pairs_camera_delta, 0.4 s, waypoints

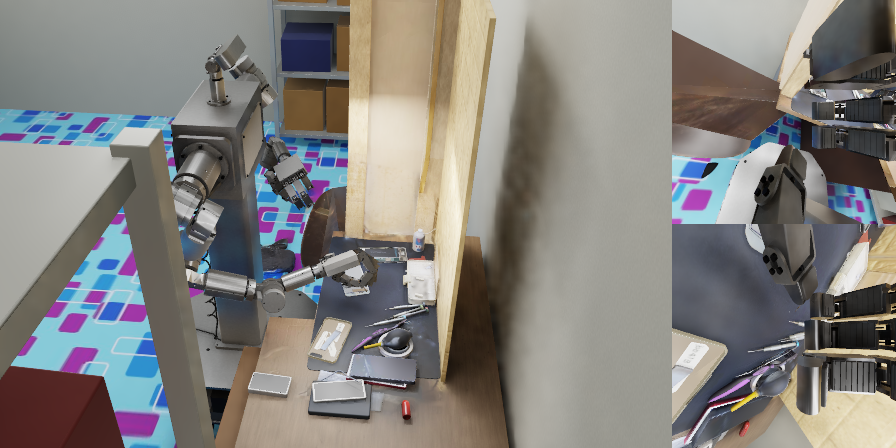R 89 184 1899, 49 80 36, -84 31 45, 0, tips -61 -84 119, -58 -90 114, -31 -92 92, -6 -90 63. L -126 -71 2193, 22 83 52, 64 28 -72, 21, tips -57 92 118, -57 116 114, -34 142 123, -11 105 31. Camera 1291, 0 -83 -56

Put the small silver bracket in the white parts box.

R: position x=+132 y=-20 z=+32 rotation rx=-6.3 ry=-3.9 rz=+4.7 thumb thumb_x=+0 thumb_y=+0 thumb_z=+0 middle middle_x=+0 middle_y=+0 middle_z=+0 ring ring_x=+0 ring_y=+0 ring_z=+0 | L: position x=+0 y=+0 z=+0 grip=+1 thumb thumb_x=+0 thumb_y=+1 thumb_z=-1 index index_x=+0 index_y=+0 index_z=+0 middle middle_x=+0 middle_y=-1 middle_z=+0 ring ring_x=+0 ring_y=+0 ring_z=+0
